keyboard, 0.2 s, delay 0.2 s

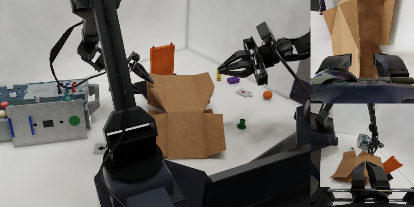R 198 357 704, -95 31 4, -8 -35 93, 0. L -33 469 801, 82 57 1, -57 82 -6, 41. Camera 586, 0 56 83, 100 0 0

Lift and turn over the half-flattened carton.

R> d8 f27 s3 k4 l4 L> x1
